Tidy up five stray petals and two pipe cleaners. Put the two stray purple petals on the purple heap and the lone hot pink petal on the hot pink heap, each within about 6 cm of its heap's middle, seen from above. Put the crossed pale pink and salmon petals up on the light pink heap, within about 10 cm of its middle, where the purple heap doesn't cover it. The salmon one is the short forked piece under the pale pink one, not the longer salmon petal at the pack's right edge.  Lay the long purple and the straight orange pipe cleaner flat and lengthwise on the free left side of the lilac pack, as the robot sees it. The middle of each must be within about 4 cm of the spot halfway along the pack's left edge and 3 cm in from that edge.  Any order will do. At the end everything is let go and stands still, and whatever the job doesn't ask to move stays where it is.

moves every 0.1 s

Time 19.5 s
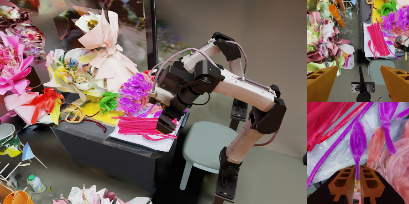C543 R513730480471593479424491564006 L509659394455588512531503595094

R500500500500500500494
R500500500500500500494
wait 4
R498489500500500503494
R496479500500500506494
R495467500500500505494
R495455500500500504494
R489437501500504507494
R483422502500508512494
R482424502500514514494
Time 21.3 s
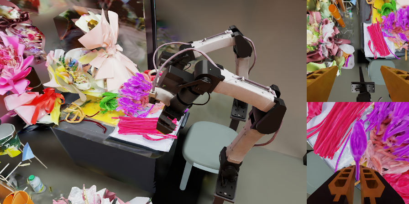C543 R513704481460591489447487584006 L509659394455588512531503595094

R487458503499526512494
R487460504499526512494
R485462506499527511494
R484462508499527511494
R477458511499527512494
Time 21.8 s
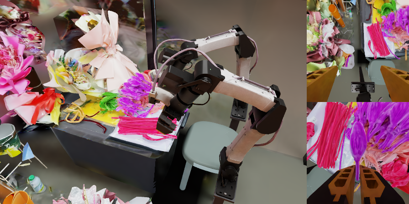C543 R511696482453588502476485596006 L509659394455588512531503595094

R472457514499526511494
R463463516500519509494
R458473518500512507494
R457479519501506505494
R471483515501503504494
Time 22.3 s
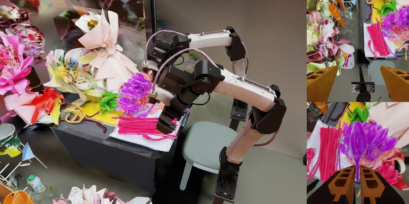C543 R498687485449585510495485599006 L509659394455588512531503595094

R474487518501502504494
R476490519501501504494
R474492520501501504494
R478495518
R482493513
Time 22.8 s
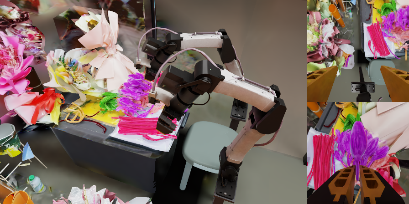C543 R490687492449585513499484599006 L509659394455588512531503595094

R488494511
R492496510500499502494
R493497510
R493499509
R493499509501500503494
